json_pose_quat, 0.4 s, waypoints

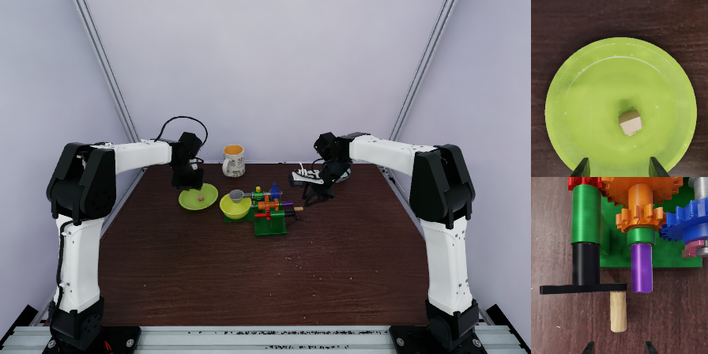R 375 -136 118, -4 49 -87, 100 8 0, 32. L 473 266 85, 38 2 -92, 3 -100 -1, 39. Camera -171 6 665, 77 -1 -63, 0 -100 1
{"right": {"position": [0.375, -0.136, 0.118], "rotation": [0.190, -0.655, -0.710, -0.173], "gripper": 0.032}, "left": {"position": [0.473, 0.266, 0.085], "rotation": [0.006, -0.981, -0.015, -0.195], "gripper": 0.039}}

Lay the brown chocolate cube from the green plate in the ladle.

{"left": {"position": [0.468, 0.247, 0.072], "rotation": [0.042, -0.965, -0.135, -0.219]}}
